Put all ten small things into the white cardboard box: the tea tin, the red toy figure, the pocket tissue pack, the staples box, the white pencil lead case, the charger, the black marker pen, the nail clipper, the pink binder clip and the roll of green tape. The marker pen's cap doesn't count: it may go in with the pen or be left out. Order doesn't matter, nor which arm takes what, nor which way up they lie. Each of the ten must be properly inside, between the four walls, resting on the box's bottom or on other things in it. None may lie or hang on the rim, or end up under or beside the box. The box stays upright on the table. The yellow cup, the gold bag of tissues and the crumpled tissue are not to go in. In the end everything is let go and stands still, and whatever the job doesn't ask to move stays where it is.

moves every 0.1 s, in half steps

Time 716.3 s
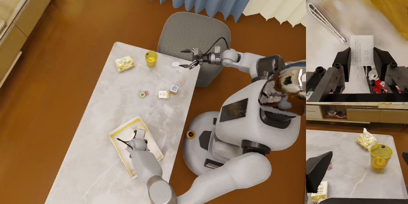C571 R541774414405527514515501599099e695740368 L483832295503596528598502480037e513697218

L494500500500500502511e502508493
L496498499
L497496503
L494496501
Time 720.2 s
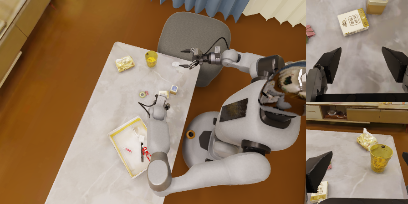C571 R541774414405527514515501599099e695740368 L519813354517584551596498471063e508707237

L546524552500502500500e495512561
L545526548499504502500
L541526549
L546526552498502500500
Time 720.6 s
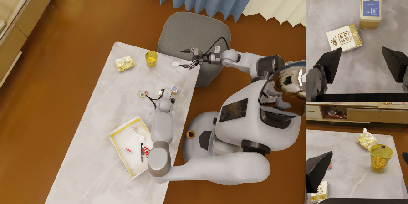C571 R541774414405527514515501599099e695740368 L528817365517585550595499469063e508710249

L526514530
L523512527498502500500
L522516530e504506542
L532516535498502500500e506506548
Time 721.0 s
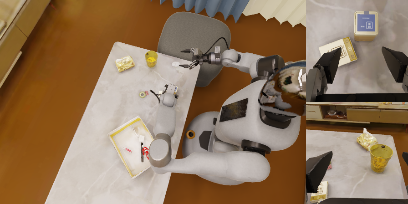C571 R541774414405527514515501599099e695740368 L534820374517586549595499468063e509713259

L516512515
L509512512
L512514514
L516514515
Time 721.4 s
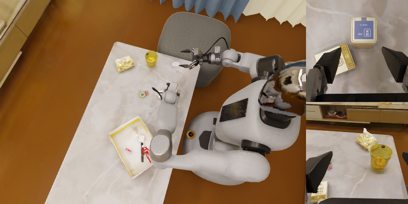C571 R541774414405527514515501599099e695740368 L537822377517586548594500467063e510714263

L511512512
L511510510498500500500e503500522
L511508512e503498522
L509508510
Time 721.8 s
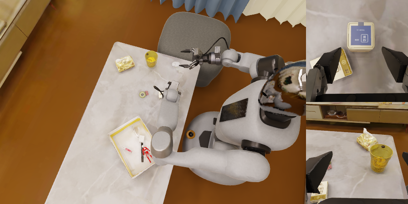C571 R541774414405527514515501599099e695740368 L538823379517586547594500467063e510715267

L505508511
L507506504
L506504500
L504504499
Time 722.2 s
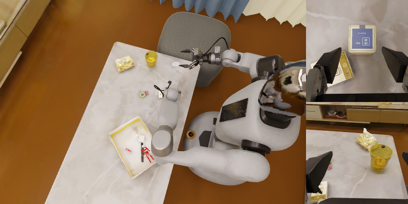C571 R541774414405527514515501599099e695740368 L539824380516586548594500467063e511715268

L506504499
L506504499
L506504499
L504502499
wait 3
L504514507
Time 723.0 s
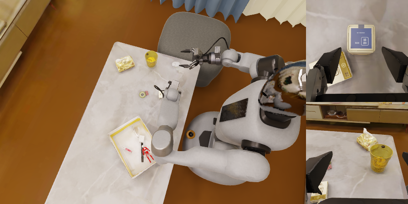C571 R541774414405527514515501599099e695740368 L539824380517586547594500467063e511716268

L506526515
L502520510
L498518507
L497518511
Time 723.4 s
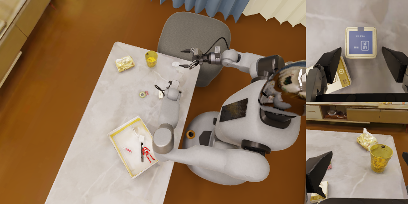C571 R541774414405527514515501599099e695740368 L540828382517586548594500467063e512718271

L502520510
L498516509
L498514507
L500514506
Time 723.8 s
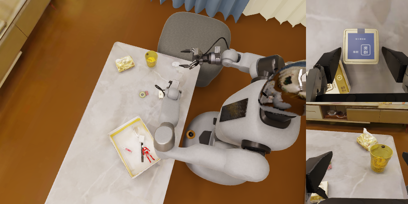C571 R541774414405527514515501599099e695740368 L541832384517586547594500467063e514721273

L500514508e509522502
L500514508e509524502
L499506504
L496500501498500500460
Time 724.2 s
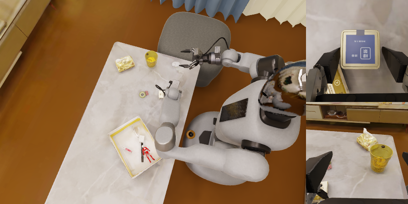C571 R541774414405527514515501599099e695740368 L542834385517587547594500467058e515724274

L496498501500500500460
L495498503500500502460
L494498501500498502460
L496498501500500500460
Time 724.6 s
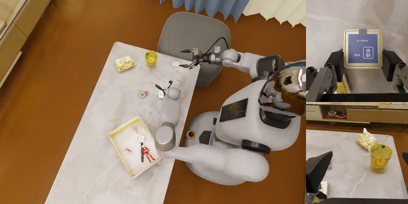C571 R541774414405527514515501599099e695740368 L541834385516587547595500467047e515724274

L500498500500500500460
L496500501
hold
hold
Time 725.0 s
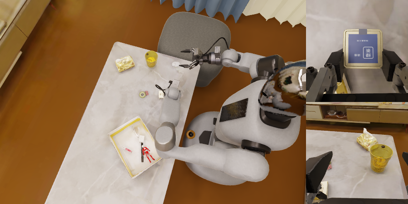C571 R541774414405527514515501599099e695740368 L541834386516587547595500467047e515724274

hold
L499480496
L499462494502498500490
L488430478507488502490
L485412458509480504490
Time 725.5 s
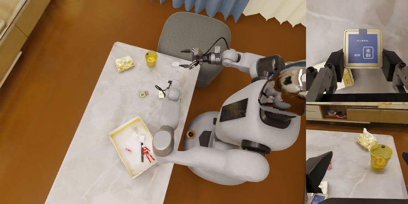C571 R541774414405527514515501599099e695740368 L539827383513586549596502472047e513721269

L492420451509484502490
L498434453508488500490
L489448449506488500490e485458442
L485454448504488501490e487448448
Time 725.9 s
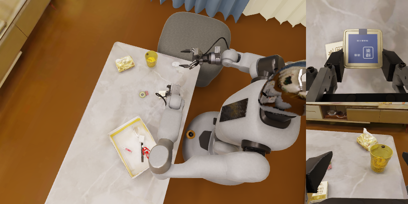C571 R541774414405527514515501599099e695740368 L534812372504583555599505486047e509715251

L480458447505488503490
L480464445504488501490
L479468443504488499490e498456443
L476466446504486501490e499448447
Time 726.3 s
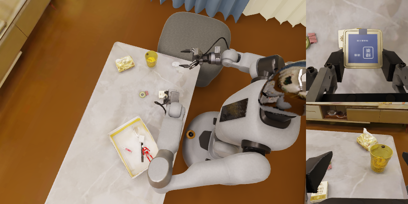C571 R541774414405527514515501599099e695740368 L529806362499582557600505494047e508708240

L471470441502486501490
L475474440504488499490
L471474441504486499490
L471478441502486500490e514466443
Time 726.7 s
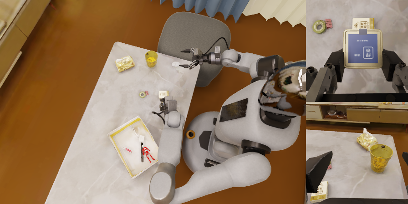C571 R541774414405527514515501599099e695740368 L522801349492581559600506505047e510702226

L471478443502486500490e515462447
L467480442502486500490
L466484440502486500490
L467486442501486498490
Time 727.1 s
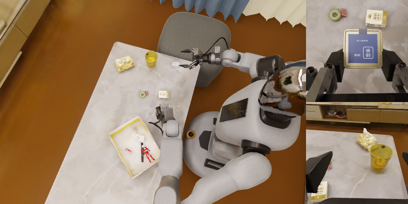C571 R541774414405527514515501599099e695740368 L514796336486580558598505517047e515696213

L467488442501486498490
L464488441501486498490
L464490441500486498490
L462492441500486500490
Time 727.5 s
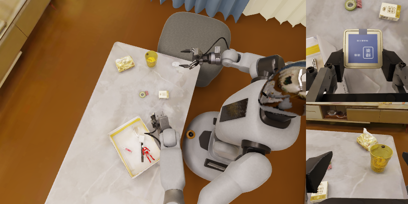C571 R541774414405527514515501599099e695740368 L506794324481580557596504527047e522694201

L464496441500486498490
L464500439499486496490
L461500442500486498490
L458504439498486499490
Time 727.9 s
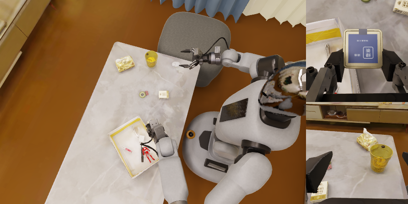C571 R541774414405527514515501599099e695740368 L499794312477580555593502536047e529692192

L458508439498486499490e528488470
L455510437498484499490
L457516437497484497490
L460518438497484497490
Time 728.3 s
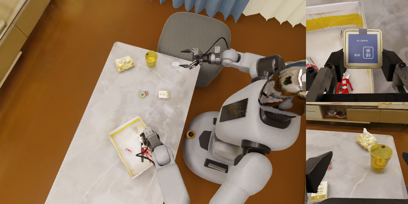C571 R541774414405527514515501599099e695740368 L491796300473582551589501546047e534691187

L460522438495484497490
L462526438495484497490
L462530439495484497490
L464534439495484497490
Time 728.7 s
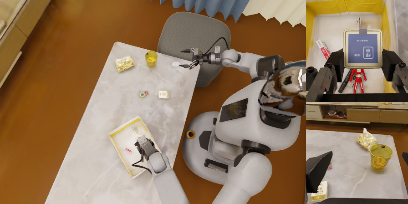C571 R541774414405527514515501599099e695740368 L484801288469584545584501555047e537692184

L469540442495484495490
L471544441493484496490
L471548443493484496490
L472552447493484498490
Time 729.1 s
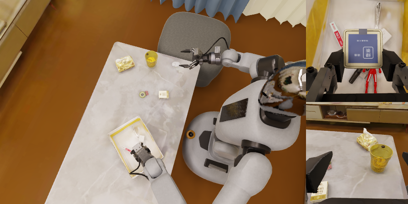C571 R541774414405527514515501599099e695740368 L478809277467586538577502564047e537693184

L475556451493486498490
L479560452493486496490
L481558457491486496490
L485552467493488498490
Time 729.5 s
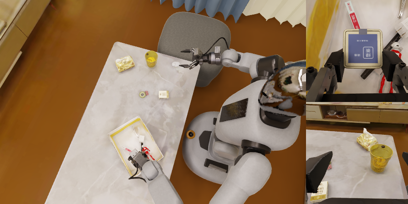C571 R541774414405527514515501599099e695740368 L474820269466589531571503570047e535696186

L490542478495490497490
L494526483496494499490
L494520493498496500490
L496524493498496499490
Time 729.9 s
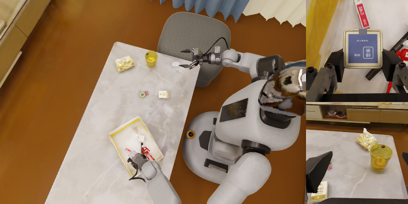C571 R541774414405527514515501599099e695740368 L473825266465590527568504573047e533698188

L496526493
L494520493
L497518495498498500490
L497518495
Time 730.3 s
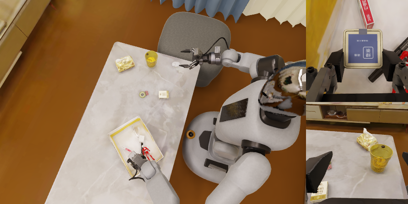C571 R541774414405527514515501599099e695740368 L472829266465590526567505574047e531699190

L497518497498496499490
L497516495
L500510498500500500514
L499506496500500500513
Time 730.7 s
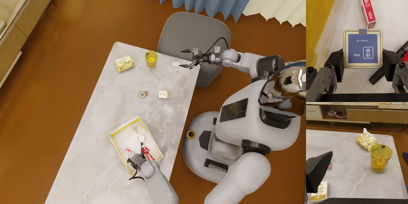C571 R541774414405527514515501599099e695740368 L472831265465590525566505575047e530700191

L499504496500500500511
L501506496
L501504498
L501504498
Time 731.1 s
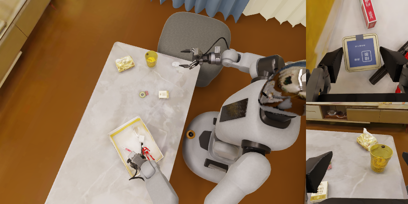C571 R541774414405527514515501599099e695740368 L472832265465590525566505575058e530700191

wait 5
R495510487500500498500 L503482497500496500500
R491520473499500496500 L507464494
R486528460498498490500 L511440495503486503500
R485532458499496486500 L513428495506478507500
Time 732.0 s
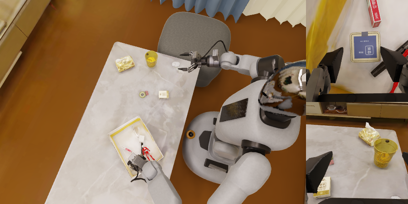C571 R540778411406531515516501599099e695741368 L472826262463590522561506579058e533698188

R486524460499494486500 L520432499507480504500
R489524464499496486500 L516434490507480504500
R489526464500496485500 L511432477507478504500
R488528462499496486500 L511434468507476502500
